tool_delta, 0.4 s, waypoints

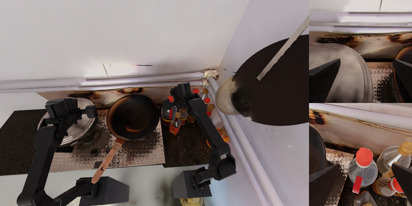R 109 581 478, -24 68 70, 95 0 32, 86. L -394 528 393, -5 49 87, 100 0 6, 86. Camera 885, -1 79 62, 100 2 0

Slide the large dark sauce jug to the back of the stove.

R501500512500500500484
